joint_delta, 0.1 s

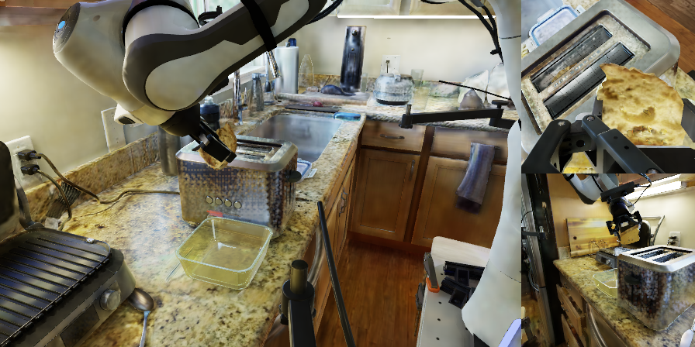R joints 9 22 17 -94 -42 81 -20, 550 64 241, -17 -72 -67, -83 47 -30, 72. Camera 180 620 482, 42 -81 -41, -89 -46 0

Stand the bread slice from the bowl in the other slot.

R500504499478408497380501
